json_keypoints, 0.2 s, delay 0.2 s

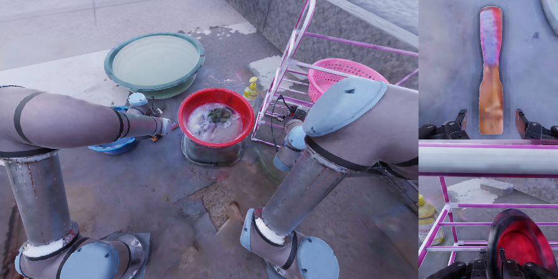R 591 -448 245, 75 -31 -58, -39 -92 0, 18. L 622 316 51, -1 2 -100, -75 -67 -1, 66. Camera 76 -8 907, 51 -2 -86, -2 -100 1
{"right": {"points": [500.5, -410.2, 314.0, 598.3, -430.4, 244.9, 583.6, -465.5, 244.8]}, "left": {"points": [623.0, 314.4, 171.3, 590.3, 287.7, 51.0, 654.5, 345.0, 51.6]}}

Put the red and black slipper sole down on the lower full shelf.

{"right": {"points": [501.3, -410.0, 313.0, 604.5, -417.4, 243.9, 578.9, -478.4, 243.9]}, "left": {"points": [624.6, 314.3, 144.6, 606.9, 301.1, 24.4, 641.2, 331.7, 24.8]}}
